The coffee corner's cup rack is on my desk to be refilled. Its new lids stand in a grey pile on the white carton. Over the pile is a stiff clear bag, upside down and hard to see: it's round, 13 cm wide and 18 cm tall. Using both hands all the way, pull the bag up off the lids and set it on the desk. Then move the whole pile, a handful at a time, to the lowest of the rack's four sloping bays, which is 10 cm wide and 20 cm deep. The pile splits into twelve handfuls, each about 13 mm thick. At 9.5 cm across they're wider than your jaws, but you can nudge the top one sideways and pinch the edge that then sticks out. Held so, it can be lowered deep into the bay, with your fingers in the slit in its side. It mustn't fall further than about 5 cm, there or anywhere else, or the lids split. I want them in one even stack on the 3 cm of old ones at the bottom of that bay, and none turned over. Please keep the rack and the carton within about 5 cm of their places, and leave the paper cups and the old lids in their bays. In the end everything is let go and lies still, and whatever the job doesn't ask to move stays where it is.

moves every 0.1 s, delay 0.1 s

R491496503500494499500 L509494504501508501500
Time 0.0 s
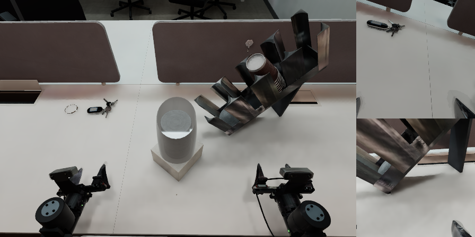C553 R572649314499516599600508500089 L424656317507523597595470501088

R482492505500489499500 L519488507503515503500
R468482510502480498494 L532475512507525505494
R458475513503474498494 L538466515510531506494
R452472514504469498492 L542463516511534506493
R450471514504468498495 L543463516512535507495
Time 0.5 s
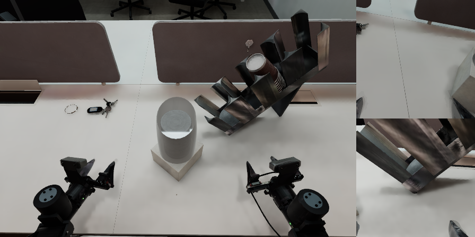C553 R559646318473519594596507526082 L436651321536523590592474470082

R450471513504468497493 L543464515512535507493
R450471513504468497495 L543466514512536507495
R450473512504467497493 L542468513511536507494
R450475512504467498495 L541470511510535507500
R453476510503469498494 L540473510509534506494
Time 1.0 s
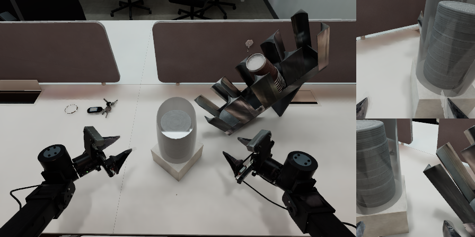C553 R536635325430520568570504571072 L456636330578518560562488423072

R455477509503470498495 L540475509508534506495
R465484506502476498495 L532481506506529505495
R475491503500482498500 L525486502505523504500
R487495500500490499500 L513493498502513502500
R496498498500496500500 L504497496501506501500
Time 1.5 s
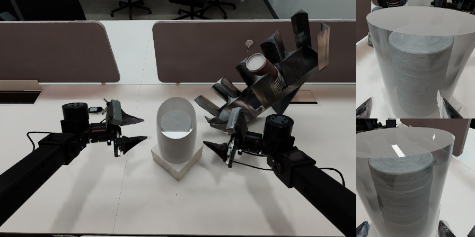C553 R519627330410521538539501592065 L472627335595521523524500403065

R499499498 L501498496
L501497498
L501496498
L501496498
L501498498
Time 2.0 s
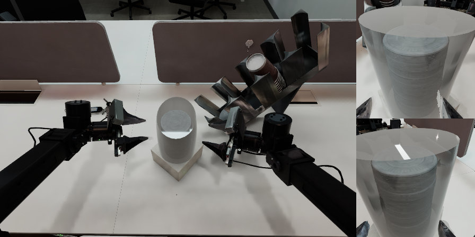C553 R518627329409521536537501593065 L472627334595522520520501402065

L501498499
hold
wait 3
R493498501 L507500500
R486497502 L515500500
R484498504 L518501501
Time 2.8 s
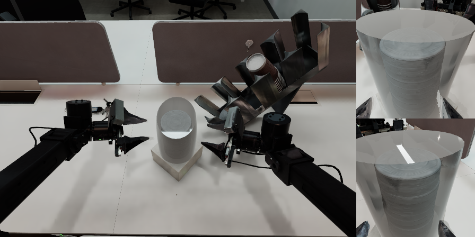C553 R516626329408521534535500594065 L474626333596521518518501402065

R485499506 L516502503
R489499505 L510502503
R493499504 L506502502
R494500502 L504503501
R494500500 L504503499
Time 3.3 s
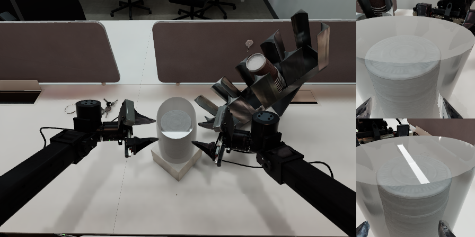C553 R510625329408521534535500594065 L481626333596521518518501402065

R492500498 L507502496
R491501496 L508501495
R492500495 L507501495
R494500495 L507500494499502498500
R494490494501497501500 L507490493499503498500
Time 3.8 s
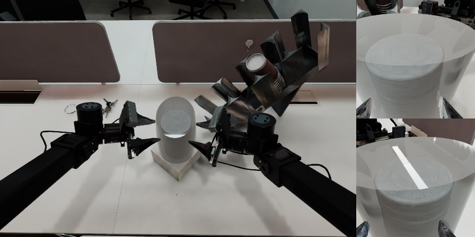C553 R508625330410522538539500592065 L481626333595522523523502403065

R494480494501497501500 L507480493499503499500
R494465494501497501500 L507465492499504499500
R494457493500496501500 L506456491499504498500
R494455492499496501500 L506454490499504498500
R494457491499496501500 L507455490499504499500
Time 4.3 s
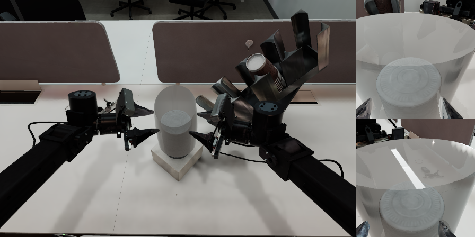C553 R508611330410521539540498592065 L482613333595522524524502403065

R494458492498496501500 L507456491498504499500
R494458492498496500500 L507456491498504499500
R493460492498496500500 L506458491498504499500
R493461492498496500500 L506459492498504500500
R493470493498496500500 L507467492498504500500
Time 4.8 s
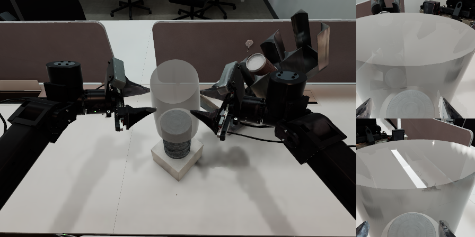C553 R508588329410520540540497592065 L482590333595521524524503403065

R493479494497496500500 L507476493498504499500
R493492495497496500500 L507489494498504499500
R493500495498496500500 L507497494498504499500
R492503495498496501500 L506500494499504499500
R492502495499496501500 L506499494499504499500
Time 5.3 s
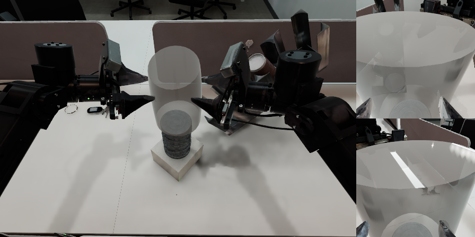C553 R508580329411521540540498592065 L482582332595522523523501403065

R492502495499496501500 L506498494500504499500
R493502495499495501500 L507498494500504499500
R493502495499495501500 L507497494501504498500
R493502495499495501500 L507498494501504498500
R490502485499495501500 L504498484501504498500
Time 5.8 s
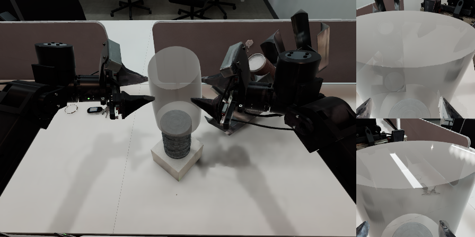C553 R508580329411521540540498591065 L482582332595523523524500403065

R487502475499494501500 L501497474501503499500
R483501461499493501500 L496496458501502498500
R481502451499493501500 L493497448
R480502447499493501500 L492497444500502498500
R481503447498493501500 L492499443500502498500
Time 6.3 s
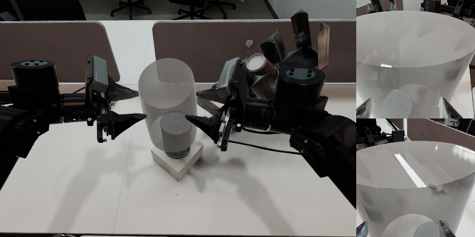C553 R504579315409520537537498593065 L477582317594522526526501404065

R481506449498493501500 L491502445499501499500
R482508451498494500500 L491503446
R483513459498495500500 L493510455498502499500
R486519466498496500500 L495516462498502498500
R488526475498497500500 L497523472
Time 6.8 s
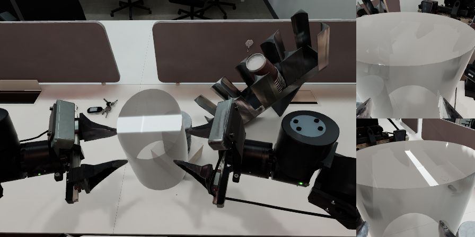C553 R498582292407520531531498595065 L471584293593521530530502405065

R489529481499497501500 L498526478499502499500
R490536488499497501500 L500534486
R491541492500497502500 L501540491501503498500
R493543496500498502500 L503543496501503498500
R494543497501498503500 L504541497502504498500
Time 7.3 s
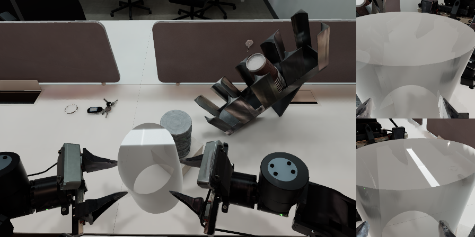C553 R496601286407523530530499595065 L469602286592523531532500405065

R494542497501498503500 L504540497502505497500
R494541497501497503500 L504541496503505497500
R495541496501496503500 L505541495503505497500
R495540496501496504500 L505540495503505498500
R495539496501496504500 L505540495503506498500
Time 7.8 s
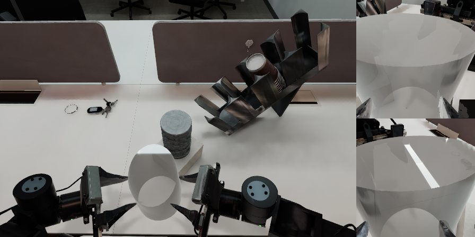C553 R495626286408524530531500595065 L469626287592523532533500406065

R494539496501496504500 L505541495503506497500
R494534495502496505500 L505536495502506497500
R494528494502496505500 L505531494502506497500
R494515494502496506500 L504520493503506497500
R495506494502495506500 L504513493503506497500
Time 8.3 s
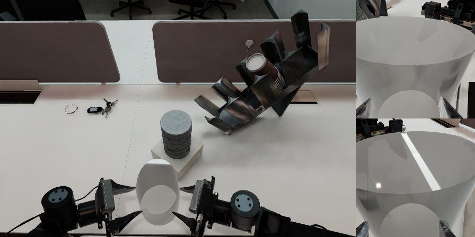C553 R495648287408525531533500595065 L469647288591524533534500406065

R501500497502495504500 L500505496502506497500
R507499500501495502500 L496502499500506498500
R508500501500496501500 L496501500499505499500
R507502503 L496500503
R510503501 L496498502
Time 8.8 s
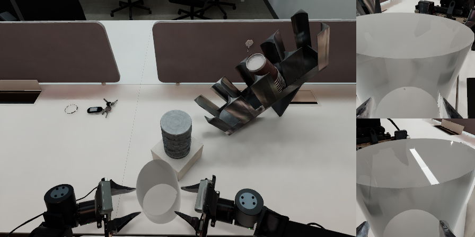C553 R497648287406520527528500596065 L468649288594521528528501404065

R513503500 L496498501
R515503501499501500500 L495494501
R516502503497501500500 L494491500
R515500505493501502500 L495489500
R513499506490501504500 L496490499
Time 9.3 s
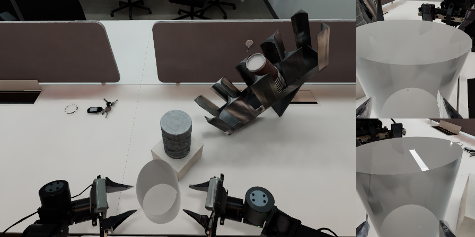C553 R503647289406518528529502596065 L465646288594520528528502404065

R515494512482503508494 L497483499
R518489517476504512494 L499476499
R518484521471504515492 L499471500
R516480523470504517495 L499470500
R514479525469505518493 L500478502498501501500
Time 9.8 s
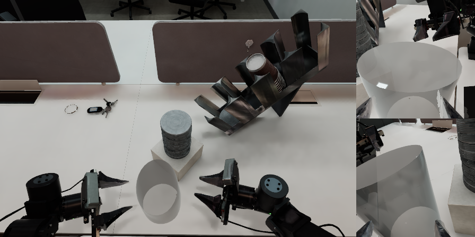C553 R511642297405512529531538587056 L464634288594520528528503404065

R513479526469506518495 L500486505
R511478528469506517493 L501483513498503503494
R510478529469506517495 L503474519499505505494
R507479530469507517493 L506470534499508506491
R505479531469508516495 L507469545499510508493
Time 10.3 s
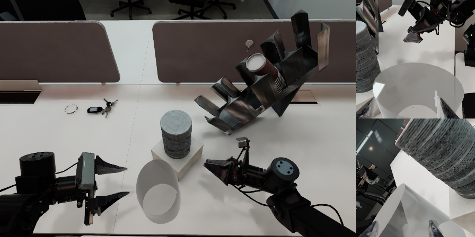C553 R517633310406503535522582553046 L466621294595524521521502402058

R504479534469509516493 L510479555499511509490
R504480536468509516495 L513489558500513508493
R502485531472508514494 L516503559500513508490
R501488526476507511500 L518512558500514507493
R501495516485505506500 L519521550500513506492
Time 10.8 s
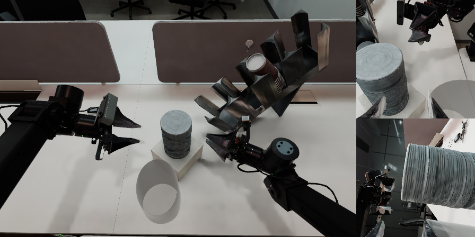C553 R518623325411500545504600509036 L472612323594534501501502400043

R501500507493503503500 L518527541499512505495
R501502503 L513523528499509504495
R501501503 L509519518499506503500
R501501503 L504510507500503502500
R501501502 L501505501
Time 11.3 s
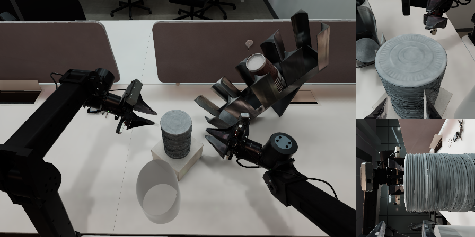C553 R518622327412501547500600499035 L480622340591538487486501401035

L499502499
L499503499
L499503499
L499503499
L499503499
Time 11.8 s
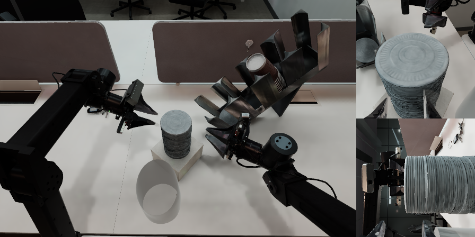C553 R518622327412500548500600499035 L480622340591539487485501401035

hold
hold
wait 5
L505501499
L510502499
L513500499
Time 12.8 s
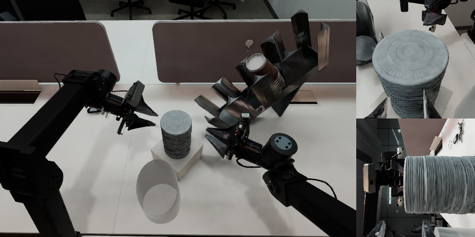C553 R518622327412500548500600499035 L481624340591540486484500401035

L513496499
L515495498
L516496498
L517496498
L516496499
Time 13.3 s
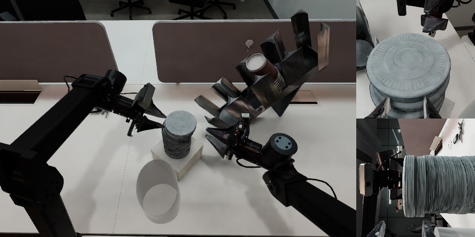C553 R518622327412500548500600499035 L488624338591540485484500401035

L510496500
L503496501
L500496501
L499496501
L488496503
